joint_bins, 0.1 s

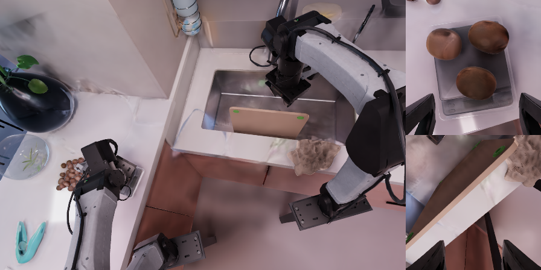R joints 6 99 88 -78 2 77, 316 -223 502, 2 -3 -100, -94 -33 0, 46. L joints 8 67 42 -38 -19 -34, 258 344 455, 37 39 -84, 73 -68 0, 69. Camera 3 -1 1080, 43 6 -90, -25 -95 -19

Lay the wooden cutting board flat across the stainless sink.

129 128 124 135 127 144 117 128 129 128 128 128 128 176
